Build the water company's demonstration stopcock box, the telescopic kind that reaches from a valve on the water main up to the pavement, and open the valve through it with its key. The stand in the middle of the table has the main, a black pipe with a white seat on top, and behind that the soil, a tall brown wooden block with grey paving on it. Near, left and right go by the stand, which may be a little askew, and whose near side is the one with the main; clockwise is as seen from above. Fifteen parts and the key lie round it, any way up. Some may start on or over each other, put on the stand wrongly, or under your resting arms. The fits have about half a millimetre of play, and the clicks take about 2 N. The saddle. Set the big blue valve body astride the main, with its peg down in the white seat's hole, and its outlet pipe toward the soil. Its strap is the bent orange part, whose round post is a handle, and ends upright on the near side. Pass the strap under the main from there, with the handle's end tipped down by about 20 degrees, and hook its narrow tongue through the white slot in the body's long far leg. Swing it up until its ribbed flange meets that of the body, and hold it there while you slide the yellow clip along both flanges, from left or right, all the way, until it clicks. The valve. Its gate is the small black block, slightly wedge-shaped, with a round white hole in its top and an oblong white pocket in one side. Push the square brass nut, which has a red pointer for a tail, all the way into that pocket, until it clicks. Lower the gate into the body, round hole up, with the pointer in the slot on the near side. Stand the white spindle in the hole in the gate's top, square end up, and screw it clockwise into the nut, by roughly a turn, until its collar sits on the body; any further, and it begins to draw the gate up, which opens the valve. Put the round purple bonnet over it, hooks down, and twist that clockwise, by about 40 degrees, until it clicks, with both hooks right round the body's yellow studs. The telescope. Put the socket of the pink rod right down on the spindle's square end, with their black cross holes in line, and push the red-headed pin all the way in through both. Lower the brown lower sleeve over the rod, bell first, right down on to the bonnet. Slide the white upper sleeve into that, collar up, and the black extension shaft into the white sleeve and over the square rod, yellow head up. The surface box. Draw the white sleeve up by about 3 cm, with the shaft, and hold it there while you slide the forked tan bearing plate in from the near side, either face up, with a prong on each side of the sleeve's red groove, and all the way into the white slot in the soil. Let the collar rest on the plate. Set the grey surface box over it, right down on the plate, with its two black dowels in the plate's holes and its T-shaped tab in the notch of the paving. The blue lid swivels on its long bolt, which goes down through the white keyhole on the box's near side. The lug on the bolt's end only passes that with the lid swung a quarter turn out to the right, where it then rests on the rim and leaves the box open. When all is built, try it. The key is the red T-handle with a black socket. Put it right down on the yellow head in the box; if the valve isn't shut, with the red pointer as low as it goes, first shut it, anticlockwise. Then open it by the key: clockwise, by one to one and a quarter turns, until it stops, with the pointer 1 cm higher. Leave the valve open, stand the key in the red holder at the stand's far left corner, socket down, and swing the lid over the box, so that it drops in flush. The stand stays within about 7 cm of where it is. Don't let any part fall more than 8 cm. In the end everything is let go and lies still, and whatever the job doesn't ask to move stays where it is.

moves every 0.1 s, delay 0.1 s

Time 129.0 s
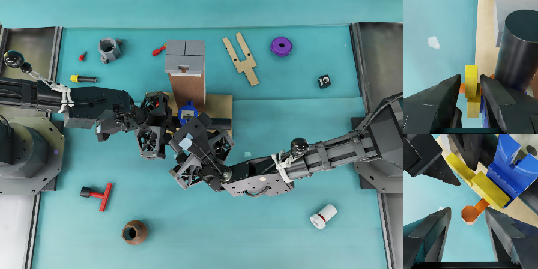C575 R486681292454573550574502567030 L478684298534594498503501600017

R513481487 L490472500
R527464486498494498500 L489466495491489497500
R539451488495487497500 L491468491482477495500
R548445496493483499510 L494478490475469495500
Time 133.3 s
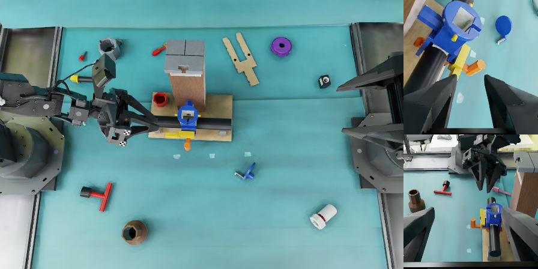C575 R549609289402518501501501600060 L472664302588547496527441424024

L498504516467472499500
L498505516467473498500
L498507516466473498500
L498508517466473498500
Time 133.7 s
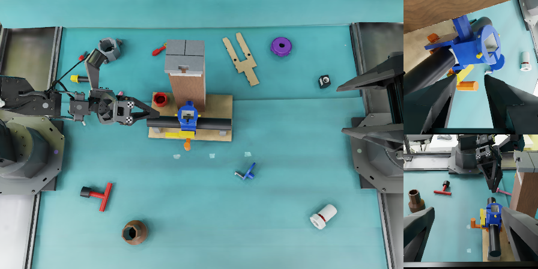C575 R549609289402518501501501600060 L471664308589545508545417468024

L498509519467473497500
L498509520468472497500
L498509522468472496500
L498510523468471496500
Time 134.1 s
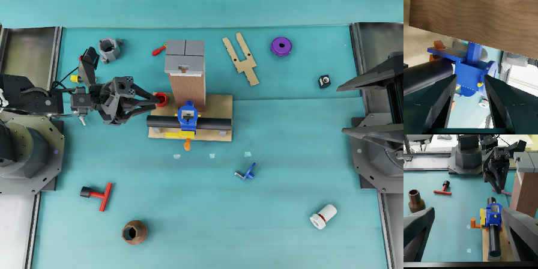C575 R549609289402518501501501600060 L470666315586547520543412521024

L499509526469471496500
L500507529469471497500
L500510534469471502500
L501510537470471506500
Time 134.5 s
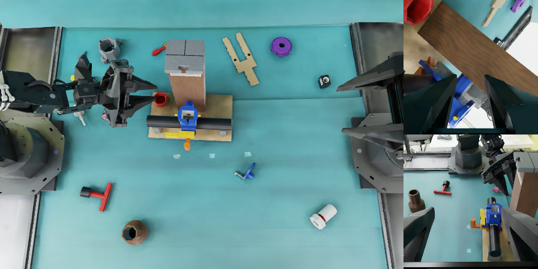C575 R549609289402518501501501600060 L469670324578554531522429567024

L500512540471471511500
L500511541472472512500
L499513542471471512500
L499513543471469512500
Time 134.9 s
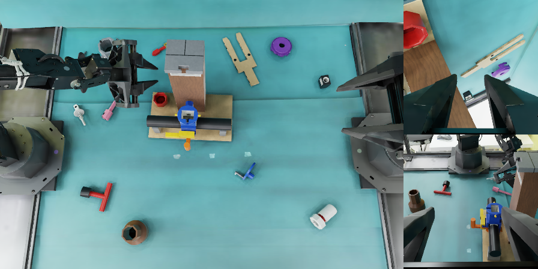C575 R549609289402518501501501600060 L468674337558574534498460592024

L499513544473468512500
L499513546475468513500
L498514548477469513500
L498514549478469513500
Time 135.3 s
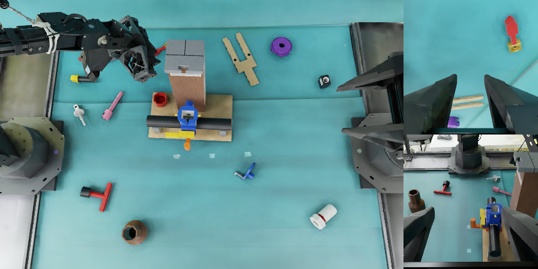C575 R549609289402518501501501600060 L467680353533591524463490592024

L500515538485479509500
L502516525492488506500
L504509512497495502500
L504501504
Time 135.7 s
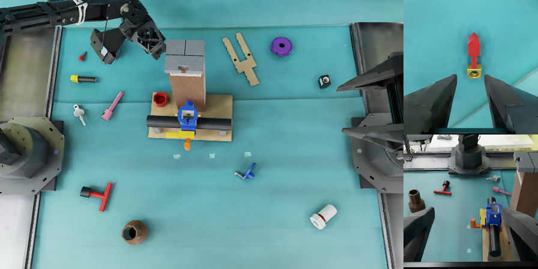C575 R549609289402518501501501600060 L466686364519597514442500581024

L503496502
L502496502
L503496503
L503497502
